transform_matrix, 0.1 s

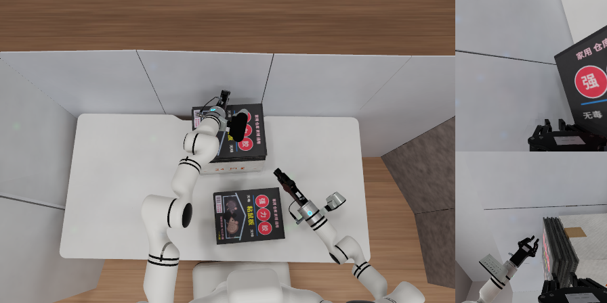R 404 -109 252, 79 61 0, 0 0 -100, 26. L 670 58 286, 72 -23 -66, -63 19 -75, 20. Camera 184 62 1372, 26 0 -97, -2 -100 0
right matrix: 0.609 0.000 0.793 0.404 -0.793 -0.002 0.609 -0.109 0.001 -1.000 -0.001 0.252; gripper: 0.026
left matrix: -0.297 -0.631 0.716 0.670 -0.955 0.193 -0.226 0.058 0.004 -0.751 -0.660 0.286; gripper: 0.020

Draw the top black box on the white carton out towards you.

left matrix: -0.299 -0.631 0.716 0.669 -0.954 0.196 -0.226 0.058 0.002 -0.751 -0.661 0.281
